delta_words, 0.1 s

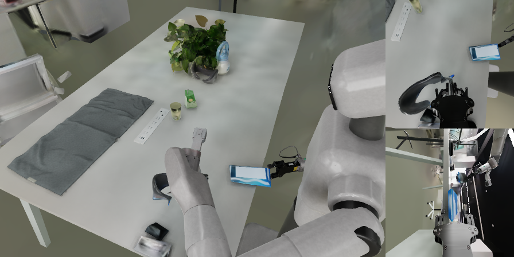R 338 911 718, -98 1 -21, -1 -100 0, 60. L 12 788 586, 10 88 47, 98 0 -19, 16. Camera 926, 0 68 74, 100 0 0

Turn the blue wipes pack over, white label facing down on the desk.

R left 16 up 3 near 4 tipleft 1 close 40 L right 0 tipaway 0 close 16
